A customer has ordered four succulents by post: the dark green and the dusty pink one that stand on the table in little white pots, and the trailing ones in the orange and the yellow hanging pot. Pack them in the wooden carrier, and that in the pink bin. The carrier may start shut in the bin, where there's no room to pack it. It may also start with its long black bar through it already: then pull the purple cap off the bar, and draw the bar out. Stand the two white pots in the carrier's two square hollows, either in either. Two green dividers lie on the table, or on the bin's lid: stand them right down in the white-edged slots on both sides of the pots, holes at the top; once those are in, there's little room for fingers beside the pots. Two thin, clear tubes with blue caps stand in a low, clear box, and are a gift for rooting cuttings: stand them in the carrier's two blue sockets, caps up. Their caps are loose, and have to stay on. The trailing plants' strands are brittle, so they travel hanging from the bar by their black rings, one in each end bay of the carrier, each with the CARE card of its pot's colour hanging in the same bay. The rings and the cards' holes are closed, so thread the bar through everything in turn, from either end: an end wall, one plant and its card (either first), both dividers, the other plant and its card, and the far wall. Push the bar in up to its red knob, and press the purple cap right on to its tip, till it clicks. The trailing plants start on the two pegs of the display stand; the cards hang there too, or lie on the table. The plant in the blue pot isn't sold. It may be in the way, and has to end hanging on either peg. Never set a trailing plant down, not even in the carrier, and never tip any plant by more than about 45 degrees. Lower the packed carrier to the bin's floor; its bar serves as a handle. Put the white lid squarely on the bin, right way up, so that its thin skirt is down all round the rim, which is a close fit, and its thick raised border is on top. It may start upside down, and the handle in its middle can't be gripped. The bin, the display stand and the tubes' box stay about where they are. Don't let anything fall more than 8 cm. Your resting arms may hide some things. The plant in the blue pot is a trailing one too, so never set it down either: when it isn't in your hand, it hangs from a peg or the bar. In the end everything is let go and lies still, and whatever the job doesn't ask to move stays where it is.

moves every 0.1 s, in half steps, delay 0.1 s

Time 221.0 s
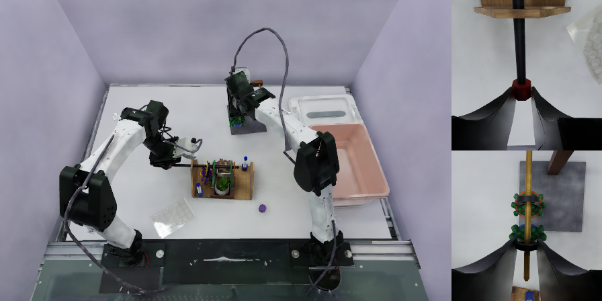C559 R509698415494568573600499509026 L447709361533594495497496400022

hold
R496494486501500502490
R495484472
R499484451
R506482430503502503490
R509482416
R507480419506502504490
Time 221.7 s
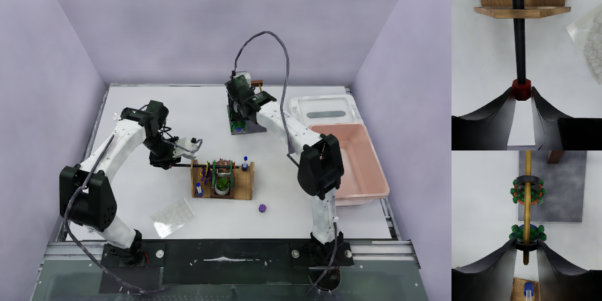C559 R511698406494570571599498510026 L447709361533594495497496400022

R509456442508502503490
R512436460507502501490
R541446483
R571466494502502499490
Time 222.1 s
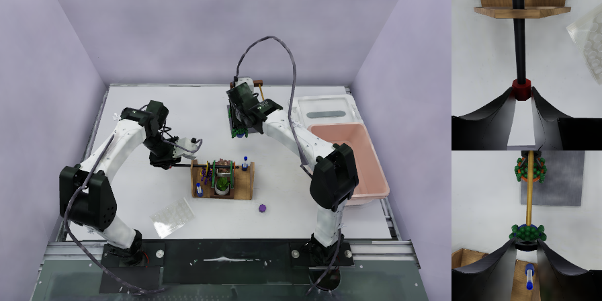C559 R511692399493568573599499511026 L447709361533594495497496400022

R590480504
R604496505
R600506506
R564508502500492500490
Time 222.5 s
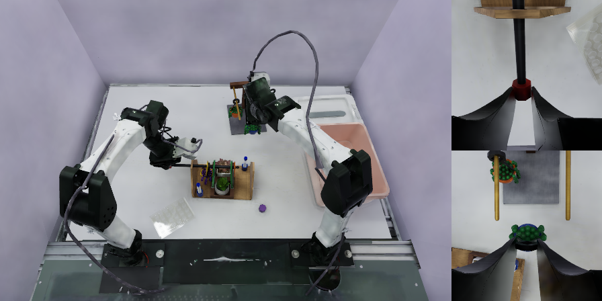C559 R527688399497568573600499506026 L448709361533594495497496400022

R549506503503492503490
R539506505506492504490
R528506506506492504490
R523516508505494502490
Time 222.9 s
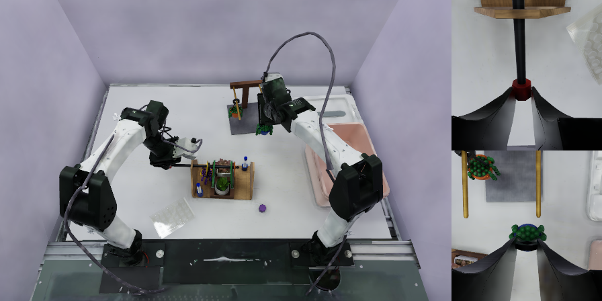C559 R535689400497568573600499506026 L448709361533594495497496400022

R508524510503494503490
R503534507503492503490
R502528506502494504490
R501524513501494502490
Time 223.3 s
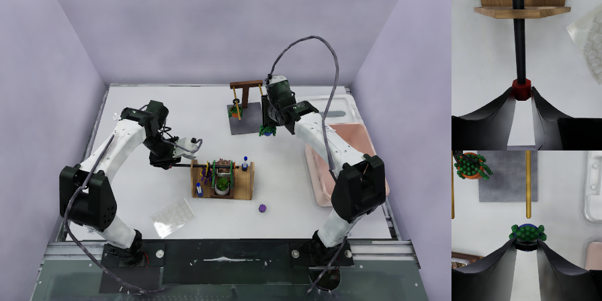C559 R537693400496569573600499507026 L448709361533594495497496400022

R498516516
R494518518
R493524520
R494530522498496501490
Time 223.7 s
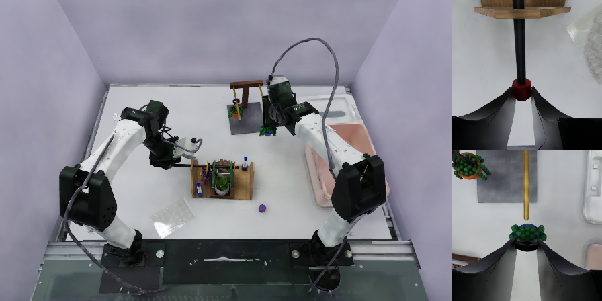C559 R537693401495567574600499507026 L448709361533594495497496400022

R495536524496496500490
R495532519496496500490
R494520518
R494508516
